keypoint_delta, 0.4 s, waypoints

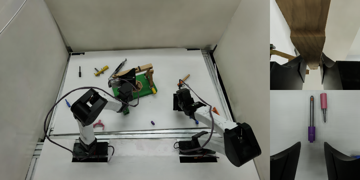R 252 904 444, 1 76 66, 100 0 -1, 46. L -37 764 609, -6 -1 100, 0 -100 -1, 24. Camera 964, -2 85 53, 100 3 0

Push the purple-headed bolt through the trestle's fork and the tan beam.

R500499501495499500504499500 L502501500502525500502477499
